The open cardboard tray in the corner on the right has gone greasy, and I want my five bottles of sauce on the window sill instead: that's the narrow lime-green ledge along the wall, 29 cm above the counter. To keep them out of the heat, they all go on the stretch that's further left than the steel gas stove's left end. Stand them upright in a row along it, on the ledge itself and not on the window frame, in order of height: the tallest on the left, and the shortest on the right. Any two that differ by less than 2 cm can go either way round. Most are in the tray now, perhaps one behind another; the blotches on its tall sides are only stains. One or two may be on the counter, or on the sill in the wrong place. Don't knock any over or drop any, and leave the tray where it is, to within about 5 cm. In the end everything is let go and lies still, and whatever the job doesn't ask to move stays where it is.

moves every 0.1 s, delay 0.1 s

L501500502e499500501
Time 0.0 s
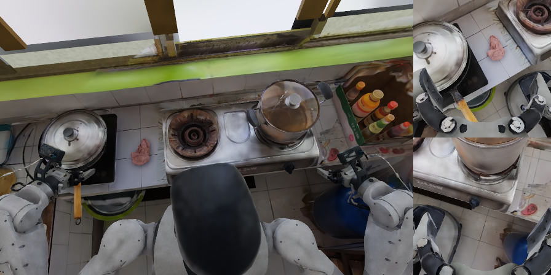C568 R605730316466558574591502541127e609725200 L384719312530558576593500463127e389708194

L503499508501501500500e494499505
L507498516501502499500e488497511
L511498524501503498500e482495517
L515497532502504498500e478494523
L520497538502505498500e475493529
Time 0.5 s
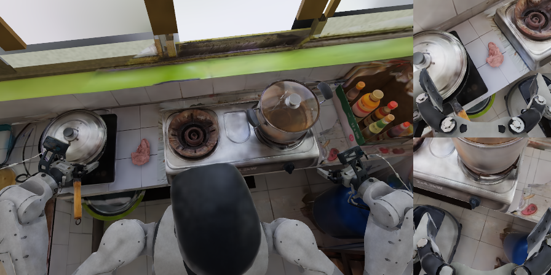C568 R605730316466558574591502541127e609725200 L388718320533555576592500460127e384706199

L526497543503505498500e473492535
L532498547503506497500e473492540
L539499549503507497500e474493547
L545499551504507497500e476494552
L552500550505508496500e480495556
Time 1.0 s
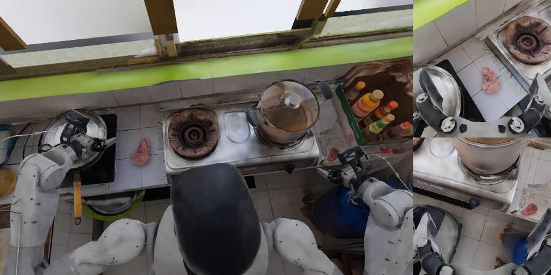C568 R605730316466558574591502541127e609725200 L404716344543548576587499451127e371703220

L559501549505508496500e484497560
L565502546505508496500e489498564
L572501541506509496500e495500565
L576502535507509495500e501502565
L579500529507508495500e507504564
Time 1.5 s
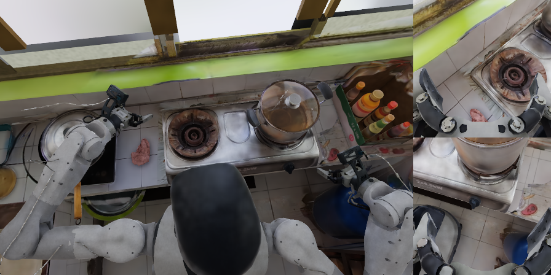C568 R605730316466558574591502541127e609725200 L438715367557536574580499439127e366702252

L580500522507508494500e513506563
L581498515508509494500e518507559
L578499508507509494500e522508555
L575498501506508494500e524509550
L570497496506507494500e526510544
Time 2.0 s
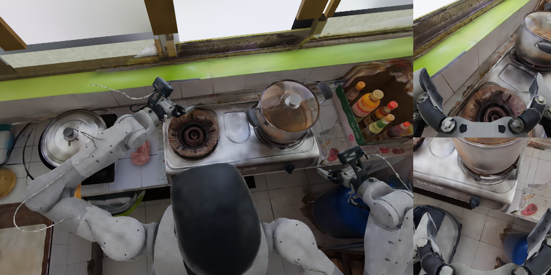C568 R605730316466558574591502541127e609725200 L478713376570518569570500429127e374705282

L564496492506507494500e526509538
L555496490505506494500e525509532
L546496489504505495500e523508525
L536497489503504496500e519506519
L526498492502502497500e514504514
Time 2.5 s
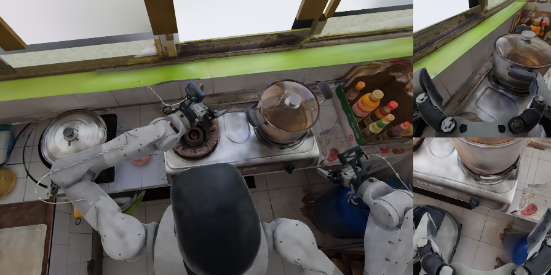C568 R605730316466558574591502541127e609725200 L507710371578503562562501421127e386709299

L515500496501501498500e509503508
L505501499e503502503
hold
hold
hold
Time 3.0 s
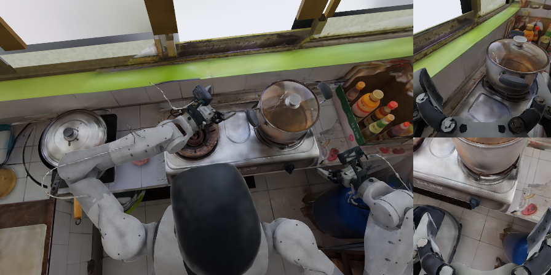C568 R605730316466558574591502541127e609726200 L513709369580500561561500420127e390710302

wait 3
R503500503500501501500e501502502
R513501512502505503500e505507507
R526504524503511506500e509514514
R536507534504515509500e513519521
R545510543504518510500e516521529
R553514550504521509500e518520536
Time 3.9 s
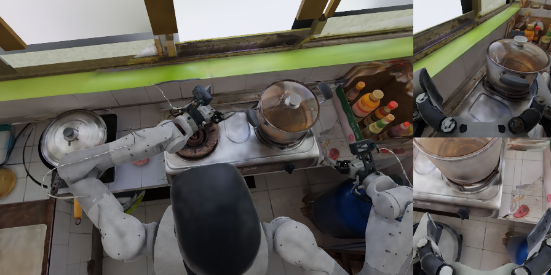C568 R618732327476552582597508523127e613731207 L513710369579500561561500421127e390710302

R557518555503523507500e518518541
R560520556502524504500e518514545
R563517554502525500500e516508546
R564511549502525496500e514501545
R563503541502524491500e512496542
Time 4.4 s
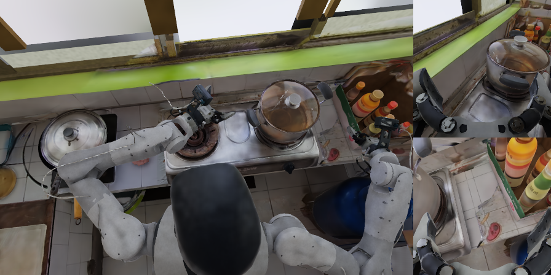C568 R652741354513547587597513478127e622737227 L513710369579500561561500421127e390710302

R559494531502523488500e510492537
R554486521502521487500e508489532
R545481513502517487500e506488525
R534481507502513490500e504490518
R519487504501507494500e502494511
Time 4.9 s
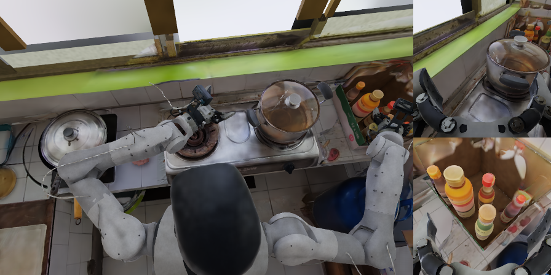C568 R681735365554537576582494444127e627733243 L513710369579500561561500421127e390710302

R507494502500503497500e501497504
R502499500
hold
hold
hold
R498506499500500500460
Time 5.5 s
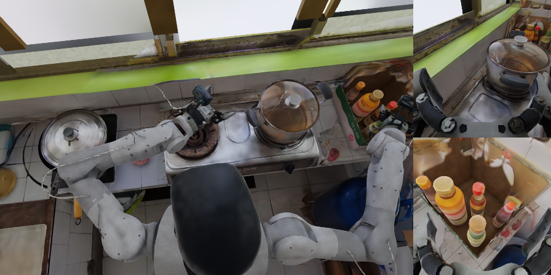C568 R685733365559534573579491440127e627732245 L513710369579500561561500421127e390710302

R496511498500500500460
R495516497500500500460
R496512498500500500477
R498512500500500501489
R501513502
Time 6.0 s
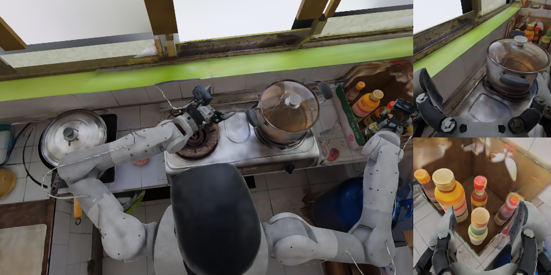C568 R683737365559534573579491440074e627734244 L513710369579500561561500421127e390710302

R502516502
R502513501
R502513501
R503514502
R503515502
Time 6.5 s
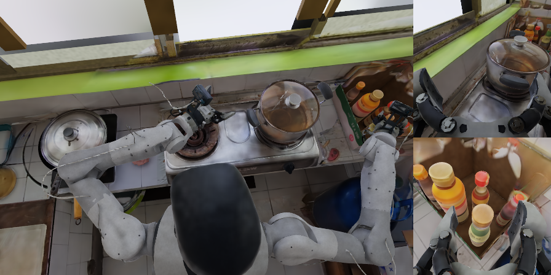C568 R683742366559533574580492440072e627735243 L513710369579500561561500421127e390710302

R502512502
R502510502
R502510503
R502510503
R502509502
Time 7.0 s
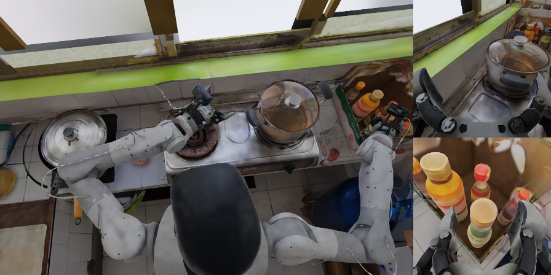C568 R685749367559534573579492440072e627734244 L513710369579500561561500421127e390710302

R502507501
R502505501
R501501501500500500460
R500499501500500500460
R500499501500500500460
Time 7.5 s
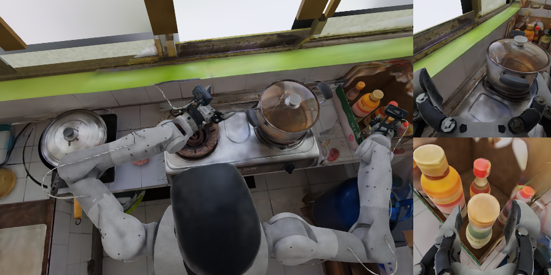C568 R685752367559534573579491440050e627734245 L513710369579500561561500421127e390710302

R500499501500500500460
R500499500500500500467
R500499500500500500467
R500499500500500500468
R500493500
R500487500
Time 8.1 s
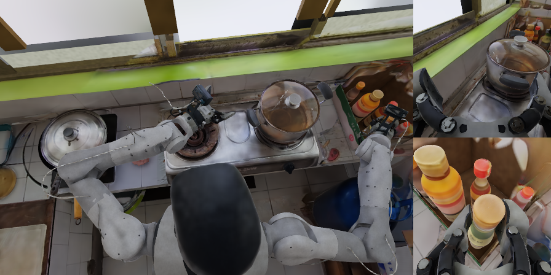C568 R685752367559535573579491440033e627734245 L513710369579500561561500421127e390710302

R500482501
R499481502
R499487502
R499493502
R500497501
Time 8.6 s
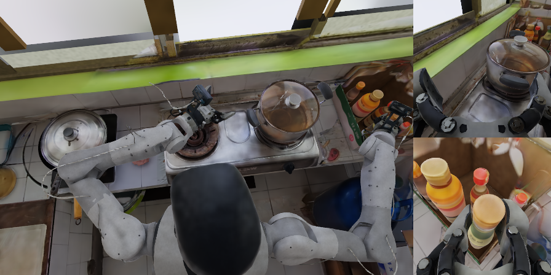C568 R685747367559535573579491440033e627733245 L513710369579500561561500421127e390710302

R500497501
R500498500
hold
hold
hold
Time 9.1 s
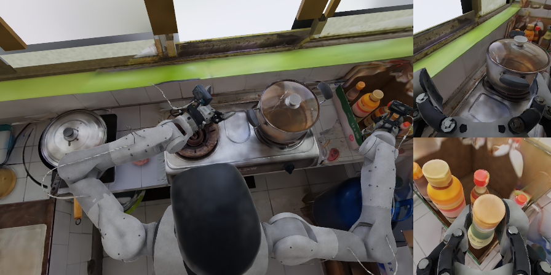C568 R685746368559534573579491440033e627732246 L513710369579500561561500421127e390710302

hold
R501492503e501496503
R503470510499500499490e503485513
R505438518e505469524
R504410520e504454530
R502391513501502498490e500445529
R496386504501503498490e495440525
